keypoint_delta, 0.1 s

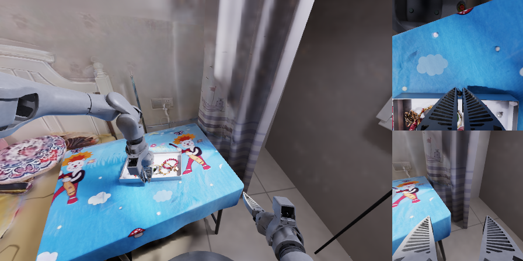R 253 565 342, 12 47 88, 99 0 -13, 119. L -230 624 468, 0 100 0, -100 0 -6, 11. Base. Camera 670, 0 59 81, 100 0 0

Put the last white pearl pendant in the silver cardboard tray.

R500500500500500500500500500 L490474511513501501491500500 B500500500
